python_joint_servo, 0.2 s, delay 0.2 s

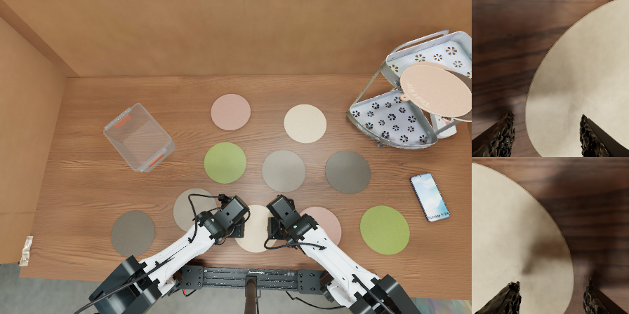R joints 38 82 34 -36 -11 39, 158 -89 23, -1 23 -97, -1 -97 -23, 43. L joints -45 87 38 -31 9 -47, 160 51 23, 0 -23 -97, 0 -97 23, 45. Camera 152 -10 945, 27 7 -96, 3 -100 -6
right.servo_j([0.668, 1.428, 0.597, -0.635, -0.188, 0.688])
right.gripper.move(0.043)
left.servo_j([-0.792, 1.526, 0.666, -0.545, 0.152, -0.816])
left.gripper.move(0.045)

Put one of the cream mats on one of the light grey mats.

right.servo_j([0.672, 1.445, 0.597, -0.621, -0.191, 0.694])
right.gripper.move(0.042)
left.servo_j([-0.800, 1.537, 0.661, -0.535, 0.147, -0.824])
left.gripper.move(0.044)
